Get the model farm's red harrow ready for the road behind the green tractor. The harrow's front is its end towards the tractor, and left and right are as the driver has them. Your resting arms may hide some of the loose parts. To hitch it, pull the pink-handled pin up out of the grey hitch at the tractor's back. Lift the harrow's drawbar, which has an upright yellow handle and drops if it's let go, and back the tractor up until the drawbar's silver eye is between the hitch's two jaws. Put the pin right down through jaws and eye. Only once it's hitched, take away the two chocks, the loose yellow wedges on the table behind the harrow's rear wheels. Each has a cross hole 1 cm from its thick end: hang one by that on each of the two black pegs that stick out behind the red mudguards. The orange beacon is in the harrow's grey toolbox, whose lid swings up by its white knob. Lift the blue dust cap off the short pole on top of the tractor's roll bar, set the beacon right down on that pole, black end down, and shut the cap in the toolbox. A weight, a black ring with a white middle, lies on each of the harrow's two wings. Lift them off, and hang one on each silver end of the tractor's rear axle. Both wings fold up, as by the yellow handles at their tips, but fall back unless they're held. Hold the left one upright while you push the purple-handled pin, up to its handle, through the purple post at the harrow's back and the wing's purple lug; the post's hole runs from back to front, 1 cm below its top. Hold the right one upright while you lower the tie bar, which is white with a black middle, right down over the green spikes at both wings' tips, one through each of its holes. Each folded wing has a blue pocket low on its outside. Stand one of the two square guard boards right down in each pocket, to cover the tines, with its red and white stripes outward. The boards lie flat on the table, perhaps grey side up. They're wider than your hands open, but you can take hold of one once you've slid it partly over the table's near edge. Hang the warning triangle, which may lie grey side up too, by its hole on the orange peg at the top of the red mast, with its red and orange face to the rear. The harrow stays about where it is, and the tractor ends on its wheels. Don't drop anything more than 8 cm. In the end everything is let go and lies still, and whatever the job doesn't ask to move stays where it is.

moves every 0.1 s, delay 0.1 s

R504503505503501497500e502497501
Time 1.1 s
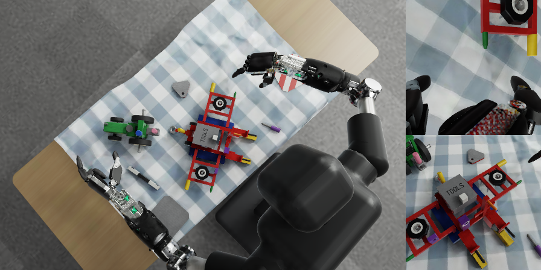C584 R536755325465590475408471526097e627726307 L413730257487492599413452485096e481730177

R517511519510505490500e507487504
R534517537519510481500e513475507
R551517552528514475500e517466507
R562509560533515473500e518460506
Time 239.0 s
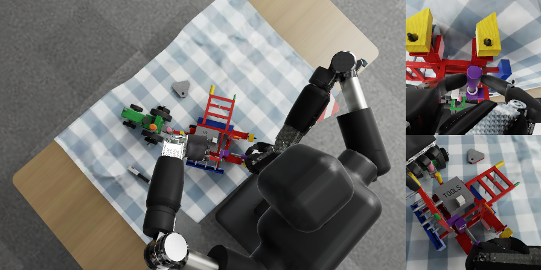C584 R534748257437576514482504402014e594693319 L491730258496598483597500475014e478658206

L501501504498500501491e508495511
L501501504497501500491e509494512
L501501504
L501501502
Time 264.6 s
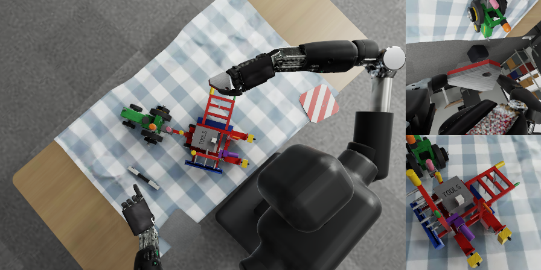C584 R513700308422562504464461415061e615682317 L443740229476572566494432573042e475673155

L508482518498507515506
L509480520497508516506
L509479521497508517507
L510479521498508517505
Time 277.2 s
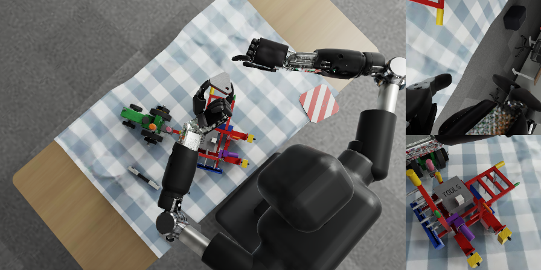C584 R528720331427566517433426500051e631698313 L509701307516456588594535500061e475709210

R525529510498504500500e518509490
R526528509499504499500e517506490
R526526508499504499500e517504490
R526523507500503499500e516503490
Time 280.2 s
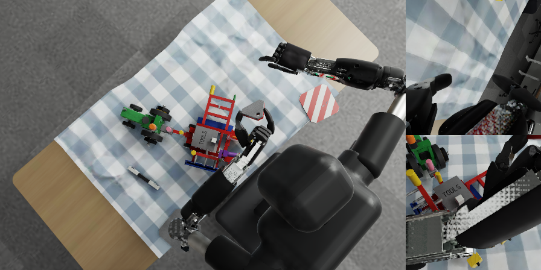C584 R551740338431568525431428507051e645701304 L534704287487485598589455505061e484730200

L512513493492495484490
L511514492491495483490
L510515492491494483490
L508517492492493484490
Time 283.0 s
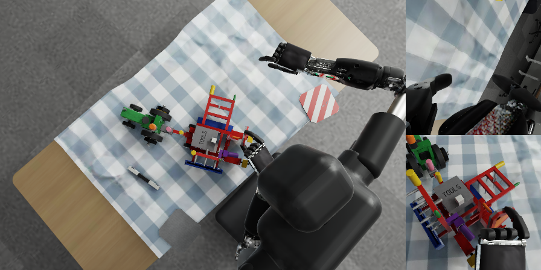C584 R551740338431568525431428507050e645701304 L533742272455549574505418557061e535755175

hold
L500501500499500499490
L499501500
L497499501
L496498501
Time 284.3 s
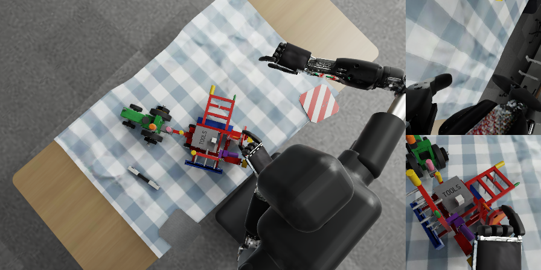C584 R551740338431568525431428507050e645701304 L531743272455550574504419558061e537754174

L499497502
L498497501
L498497500
L498498499
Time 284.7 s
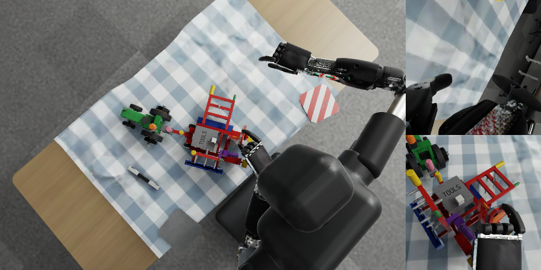C584 R551740338431568525431428507050e645701304 L531743273455551574504419558061e537754175

L497499499
L497500499
L498501500
hold
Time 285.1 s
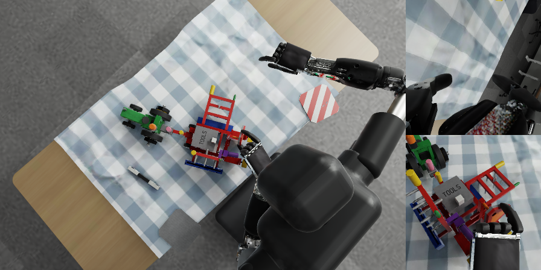C584 R551740338431568525431428507050e645701304 L530742272455550574504419558061e536754174

hold
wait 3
L497501501
L495501502
L495501502
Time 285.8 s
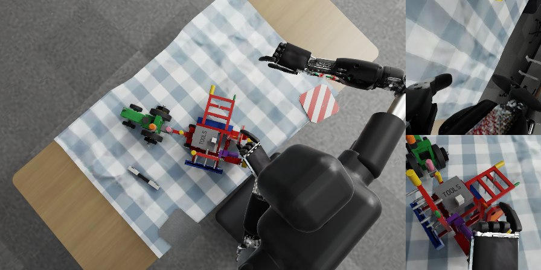C584 R551740338431568525431428507050e645701304 L529743273455550574504419558061e536754175

L495501502
L494501502
L495500502
L497500501
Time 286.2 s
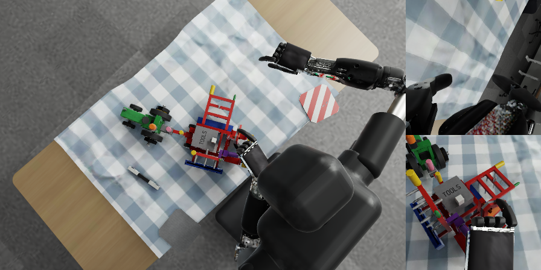C584 R551740338431568525431428507050e645701304 L527743273455550574504418558061e535755175

hold
hold
hold
R495497500496499498500
R490494500492498496500
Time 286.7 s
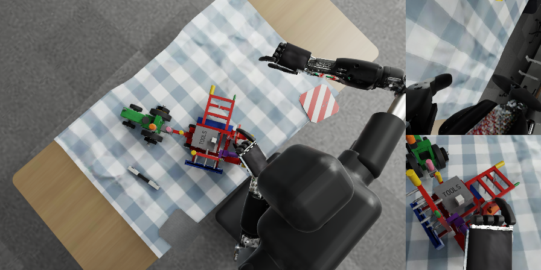C584 R550740338431569523431428508050e645701305 L527743274455550574504419558061e534755175

R490493501493498497500
R490493501490497496500
R489494500485496494500
R488492501483496494500
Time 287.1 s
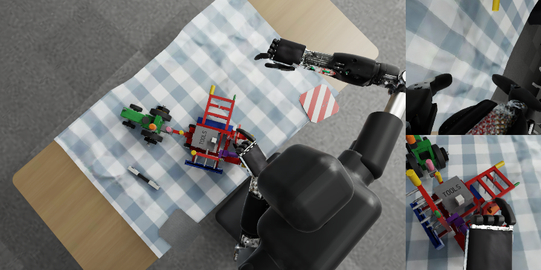C584 R546738338436576510425435515050e642703307 L527743274455550574504419558061e534755175

R489492501483496494500
R489492502484495493495
R489493502483495493495
R489493501483496494500
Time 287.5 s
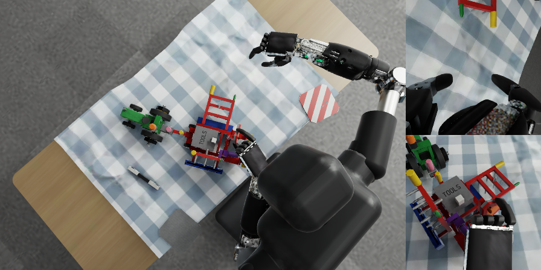C584 R542735338445582485418449525047e635707310 L527743274455550574504419558061e534755175

R489493501483496494500
R493495501491497497500
R497498501
hold
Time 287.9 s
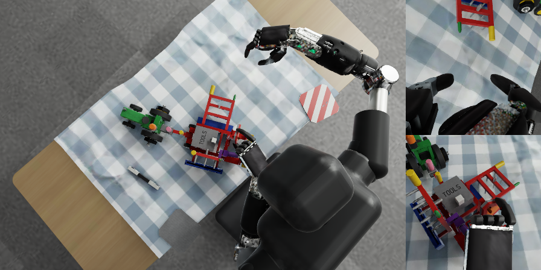C584 R539733338451581468413459529046e628710313 L527743274455550574504419558061e534755175

hold
R497504499497500499500e496502501
R489515495489499498500e487507503
R478526489480498496500e473513506
R468533482475496494500e461516507
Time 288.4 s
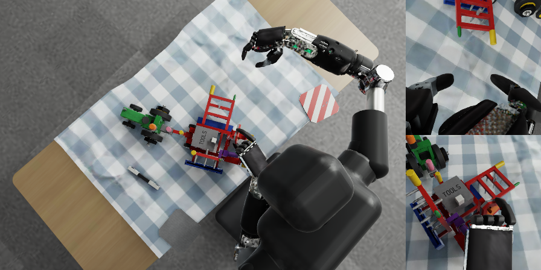C584 R536738336453578458412465532046e624712313 L527743274455550574504419558061e534755175

R459533475474494492500e450514506
R454528471477492491500e444509504
R454519471481492490500e442503502
R460511475486492491500e447497499
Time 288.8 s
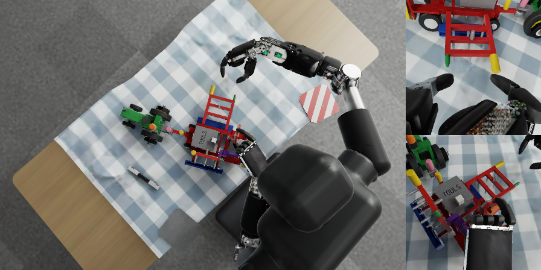C584 R519750325467562429406488533046e605717315 L527743274455550574504419558061e534755175

R469504481492494493500e458494497
R481500490496496496500e474495497
R492499497e489497499
hold
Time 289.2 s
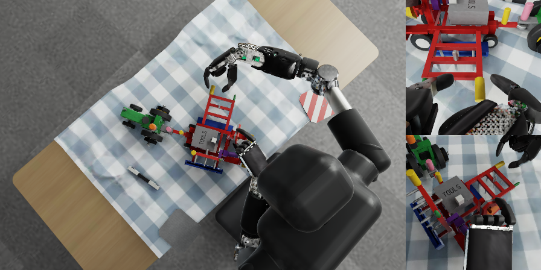C584 R508752319478556420403499526046e590716315 L527743274455550574504419558061e534755175

hold
hold
hold
L500500500500499500520
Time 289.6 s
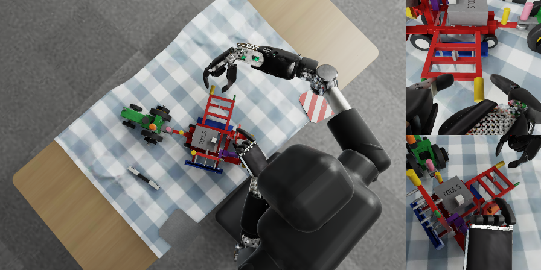C584 R508752319478556420403500526046e589716315 L527743274455550574504419558061e534755175

L500500500500499500520
L501500500500500500511
L501501500500500500505
hold
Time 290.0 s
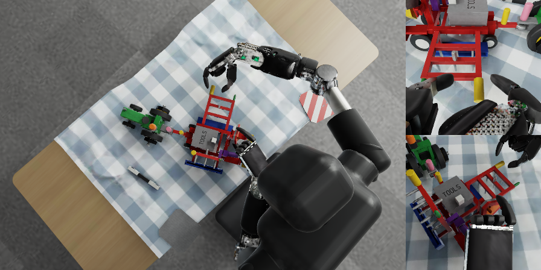C584 R508752319478556420403500526046e589715315 L527743274455550574504419558069e534755175

hold
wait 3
L506497497
L513495493
L509485492499504499500
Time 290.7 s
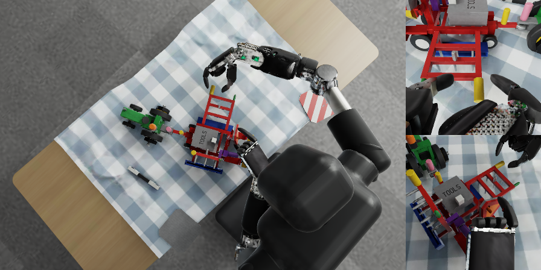C584 R508752319478556420403500526046e589715315 L528742273454550574504419558070e535755175

L503477492499507498500
L485466496499512498500
L471459501498516498500
L462454504499516500500
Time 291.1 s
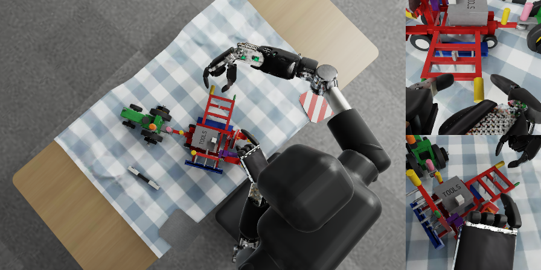C584 R508752319478556420403500526046e589715315 L527732271468554577509420560070e531754175

L462454505499517500500
L459457503498517501496
L456460501498516502500
L458472498497513504500
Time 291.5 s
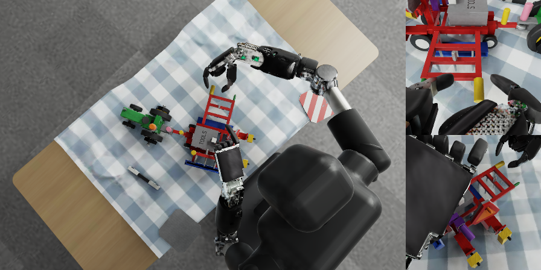C584 R508752319478556420403500526046e589715315 L511716272490558581523423559070e515752183

L461482496497511506500e458482501
L463488496496510505500e459480494
L476492497498505504500
L477499495498504506500
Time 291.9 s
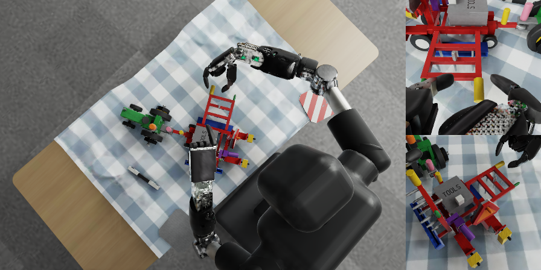C584 R508752319478556420403500526046e589715315 L496709271500562578537427558070e500746184

L471505492496507507500
L464506490495506508500e475482480
L478503494498503505500e483487486
L479508493497502507495
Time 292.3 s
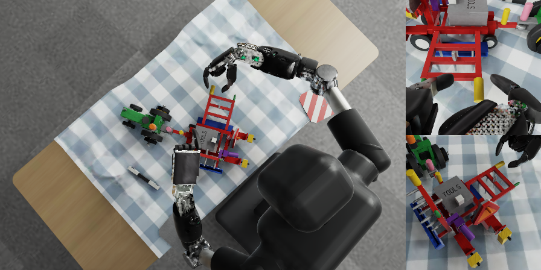C584 R508752319478556420403500526046e589715315 L486711268501565576548433557070e493741179

L475516491496503509495
L469520488495503510500
L481512492496502506500
L484515493495499506500
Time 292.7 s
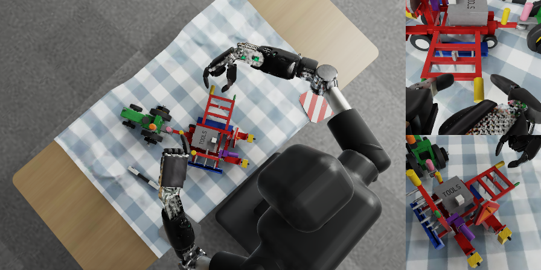C584 R508752319478556420403500526046e589715315 L476716265497569572558442558067e489738173

L481523492495499509500
L478529491494499511500e494488480
L481530491493497511500e493487480
L482531491492496511500
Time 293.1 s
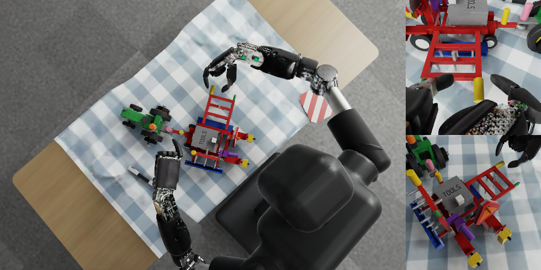C584 R508752319478556420403500526046e589715315 L469726262486572567563454562067e488736168

L485529493493497510500
L487530494494496510494
L488532494494495510494
L490529494494495509500
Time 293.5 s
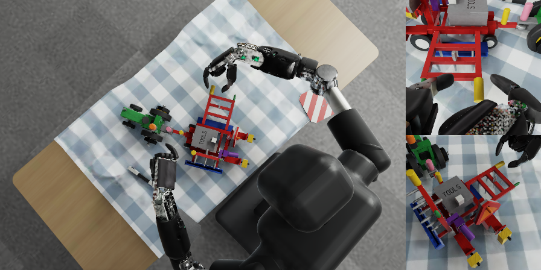C584 R508752319478556420403500526046e589715315 L463738259470575559565471570062e488734164

L491529495494495509500
L492530495494495510500
L494528496495495508500
L497516498497497504500
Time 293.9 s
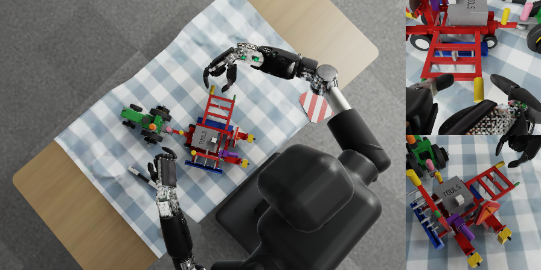C584 R508752319478556420403500526046e589715315 L459750257455574550563486577061e490734162

L498513499497498503500e498498499
L497514499497497505500e498498500
L496512498497497505500
L497509499498498503500
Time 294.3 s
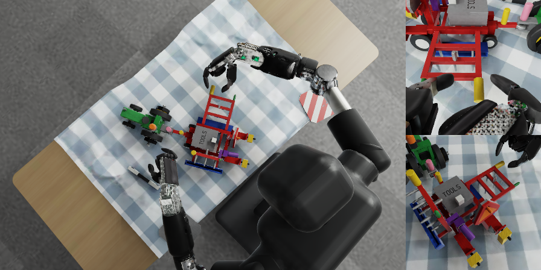C584 R508752319478556420403500526046e589715315 L458757256449573545560493580061e490735162

L498508500499498503500
L499507500499499503500
L499506499499499502500
L499506499
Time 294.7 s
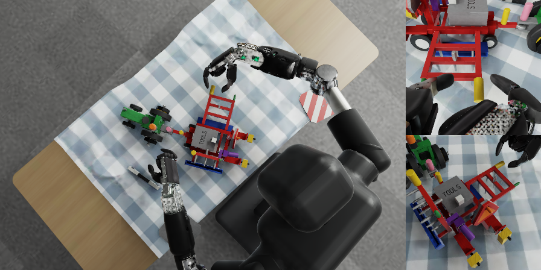C584 R508752319478556420403500526046e589715315 L457760256444572542558498581061e490735162

L499506499499499501500
L499506500499499502500
L499503500
hold
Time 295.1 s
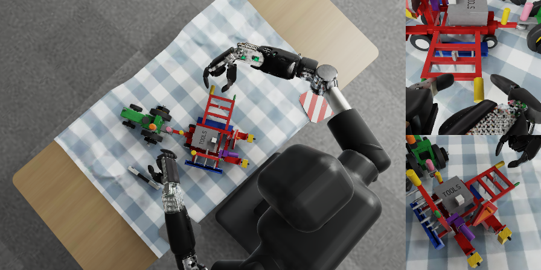C584 R508752319478556420403500526046e589715315 L456762256442571540557500582061e491736163

hold
hold
hold
hold
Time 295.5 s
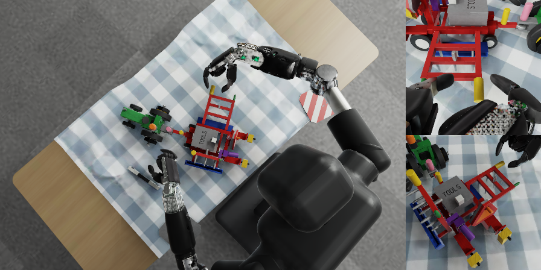C584 R508752319478556420403500526046e589715315 L456762256442571540557500582061e491736163

hold
hold
hold
hold
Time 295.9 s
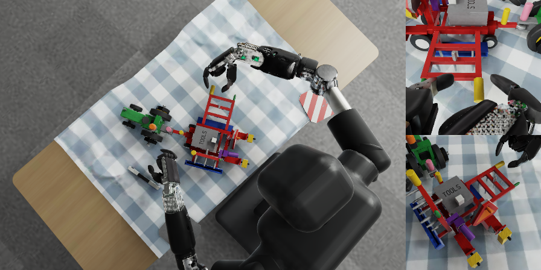C584 R508752319478556420403500526046e589715315 L456762256442571540557500582061e491736163

hold
hold
hold
hold
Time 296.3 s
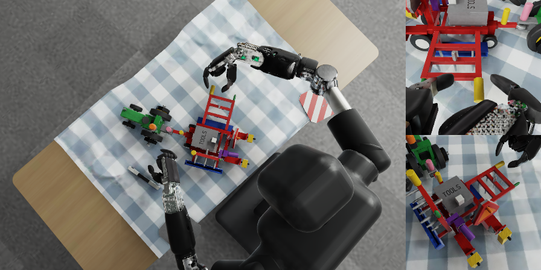C584 R508752319478556420403500526046e589715315 L456762256442571540557500582061e491736163

hold
hold
hold
hold
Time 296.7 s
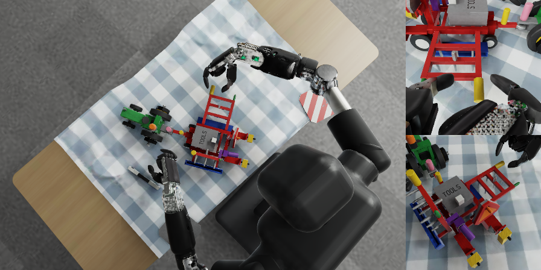C584 R508752319478556420403500526046e589715315 L456762256442571540557500582061e491736163

hold
hold
hold
hold
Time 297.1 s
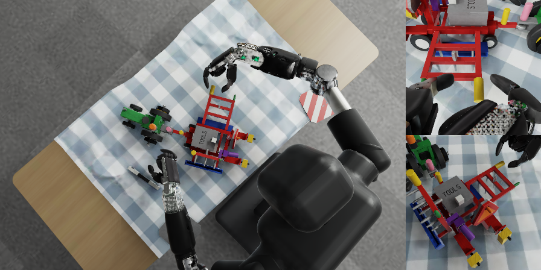C584 R508752319478556420403500526046e589715315 L456762256442571540557500582061e491736163

hold
hold
hold
hold
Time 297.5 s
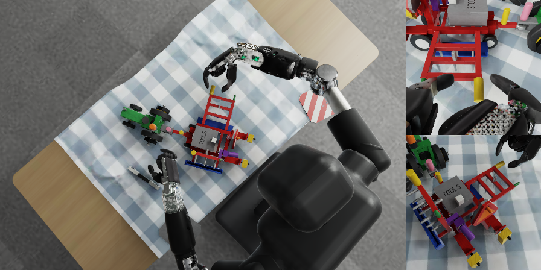C584 R508752319478556420403500526045e589715315 L456762256442571540557500582061e491736163

hold
hold
hold
hold
hold
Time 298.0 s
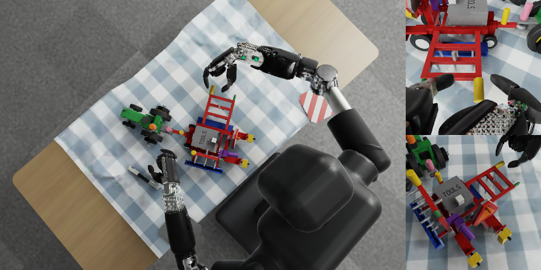C584 R508752319478556420403500526045e589715315 L456762256442571540557500582061e491736163

hold
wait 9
L493503489500499500492
L486505478500499500492
L482509470499499500491
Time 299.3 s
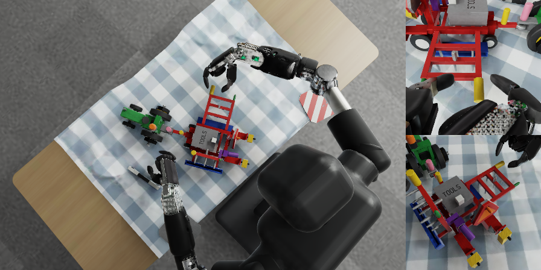C584 R508752319478556420403500526045e589715315 L454762253442571541557499582055e491735161

L481510469499499500494
L487508478
L489511484
L489513486
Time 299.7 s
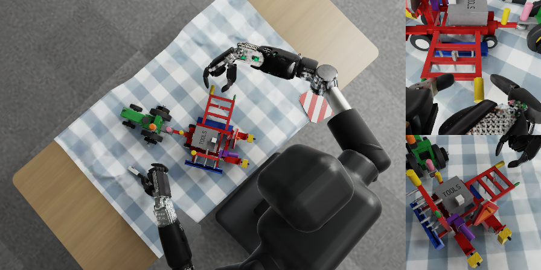C584 R508752319478556420403500526045e589715315 L448765244442571540556500583047e491731155

L492510489
L495511497
L496514501
L498511503
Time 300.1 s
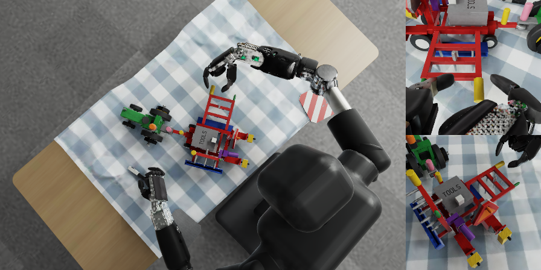C584 R508752319478556420403500526045e589715315 L445770241441571539556500583047e491731154

L502504505
L505501507
L504501505
L504500504
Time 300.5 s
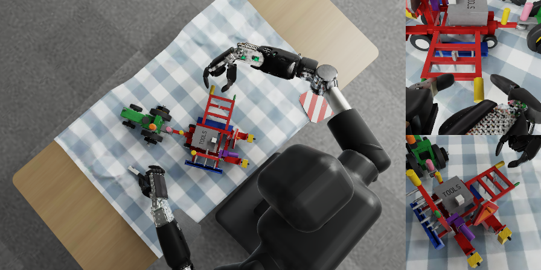C584 R508752319478556420403500526045e589715315 L445771242441571539556500583047e491732156

L504499505
L505499505
L505500505
L505501506
